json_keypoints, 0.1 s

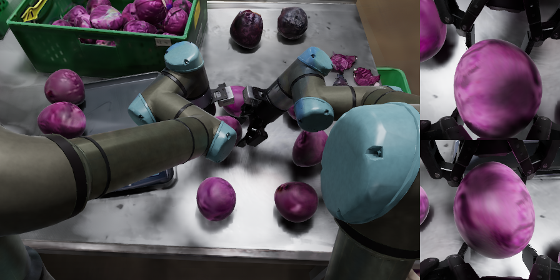R 537 -14 79, -8 54 -83, 99 14 -1, 70. L 519 67 93, 4 -16 -99, -96 -27 0, 75. Camera -6 15 859, 55 6 -83, 6 -100 -3
{"right": {"points": [546.3, -79.6, 179.3, 492.2, -20.5, 79.4, 581.1, -8.1, 78.9]}, "left": {"points": [513.6, 86.6, 211.5, 473.2, 54.4, 93.3, 564.4, 80.2, 93.1]}}

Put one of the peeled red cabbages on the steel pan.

{"right": {"points": [545.4, -64.3, 192.8, 491.6, -4.6, 93.0, 580.3, 8.1, 93.1]}, "left": {"points": [512.7, 97.8, 224.0, 472.7, 64.8, 106.0, 563.5, 90.1, 105.8]}}
